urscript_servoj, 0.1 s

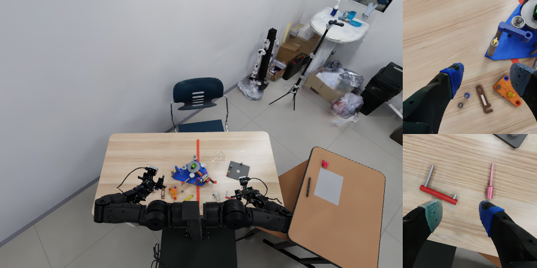R joints -24 76 -25 105 70 -9 -22, 196 -260 90, 38 15 -91, 22 -97 -7, 38. L joints 32 -99 16 120 -82 14 -8, 269 219 205, 72 -27 -64, -35 -94 0, 50. Camera -172 -30 1359, 53 0 -85, -1 -100 -1
servoj([-0.4184, 1.3259, -0.4324, 1.8253, 1.2282, -0.1559, -0.3786]) # right
rq_move(153) # right
servoj([0.5666, -1.7240, 0.2738, 2.0976, -1.4282, 0.2430, -0.1480]) # left
rq_move(120) # left

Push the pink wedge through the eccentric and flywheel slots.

servoj([-0.3999, 1.3175, -0.4235, 1.7920, 1.2636, -0.1806, -0.4501]) # right
rq_move(151) # right
rq_move(116) # left
